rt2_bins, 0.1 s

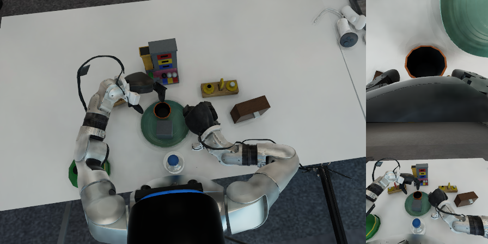R 277 -109 48, 36 -31 -88, 66 75 0, 71, tips -28 41 122, -28 125 123, -53 48 55. L 320 63 86, -56 -25 -79, 43 -90 -1, 62, tips 30 45 122, 33 123 119, 58 47 55. Camera 61 -17 725, 29 -3 -96, -10 -100 0

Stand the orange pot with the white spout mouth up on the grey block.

0 129 127 125 129 128 128 47 128 128 128 128 128 128 128 128 128 125 134 134 127 128 130 72 128 128 128 128 128 128 128 128 128
